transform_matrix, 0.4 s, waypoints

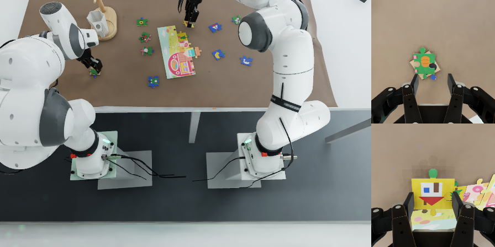R 612 -52 42, -29 25 -92, -95 -22 24, 55. L 330 393 47, 1 0 -100, -45 -89 0, 56. Camera -250 -27 913, 33 -1 -94, 0 -100 1
right matrix: 0.146 -0.946 -0.290 0.612 -0.944 -0.221 0.247 -0.052 -0.297 0.238 -0.925 0.042; gripper: 0.055
left matrix: 0.891 -0.455 0.009 0.330 -0.455 -0.891 0.001 0.393 0.008 -0.005 -1.000 0.047; gripper: 0.056

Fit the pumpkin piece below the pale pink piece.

right matrix: 0.193 -0.973 -0.125 0.611 -0.974 -0.206 0.098 -0.027 -0.121 0.103 -0.987 0.033; gripper: 0.045
left matrix: 0.890 -0.457 0.003 0.351 -0.457 -0.890 0.003 0.404 0.002 -0.004 -1.000 0.018
